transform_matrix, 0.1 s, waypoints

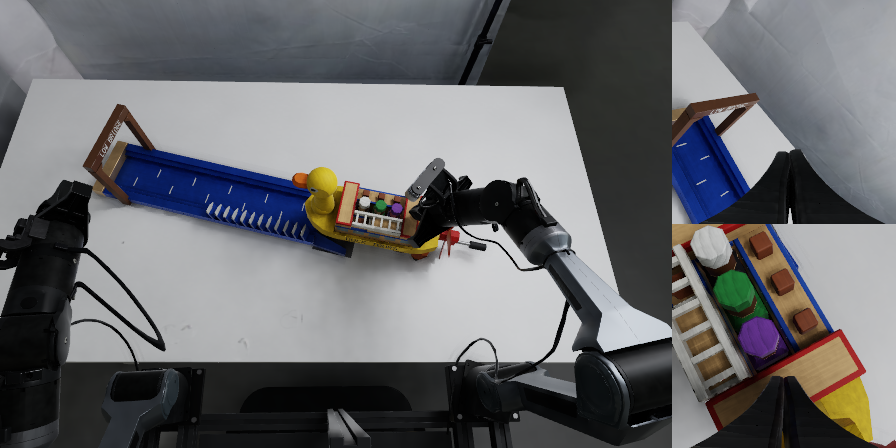R 309 -171 148, 32 39 -86, 75 -66 -1, 0. L 246 349 356, 93 22 -31, 37 -65 67, 0. Camera -6 2 851, 38 -2 -92, -1 -100 2
right matrix: 0.575 0.752 0.323 0.309 0.645 -0.660 0.385 -0.171 0.503 -0.013 -0.864 0.148; gripper: 0.000
left matrix: 0.054 0.372 0.927 0.246 0.733 -0.645 0.217 0.349 0.678 0.667 -0.308 0.356; gripper: 0.000

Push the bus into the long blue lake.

right matrix: 0.572 0.751 0.329 0.310 0.643 -0.660 0.388 -0.171 0.509 -0.010 -0.861 0.147
left matrix: 0.058 0.375 0.925 0.246 0.732 -0.646 0.217 0.349 0.679 0.664 -0.312 0.355
